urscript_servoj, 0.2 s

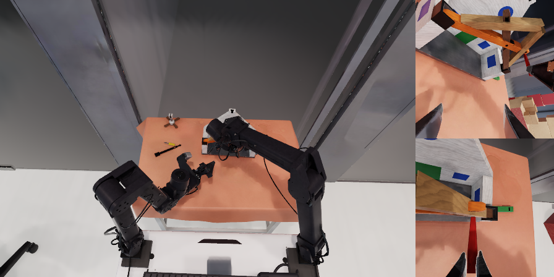R joints 46 114 96 -64 38 37, 365 -87 166, 48 -37 -79, -2 -91 41, 9. L joints -43 96 18 63 -5 -60, 294 46 112, 74 -59 -31, -10 -55 83, 59. Camera -172 36 991, 57 2 -82, 3 -100 0
servoj([0.8092, 1.9848, 1.6807, -1.1103, 0.6628, 0.6534]) # right
rq_move(228) # right
servoj([-0.7449, 1.6684, 0.3118, 1.0962, -0.0851, -1.0397]) # left
rq_move(73) # left

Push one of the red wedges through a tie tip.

servoj([0.8087, 1.9750, 1.6732, -1.1019, 0.6610, 0.6482]) # right
rq_move(255) # right
rq_move(70) # left
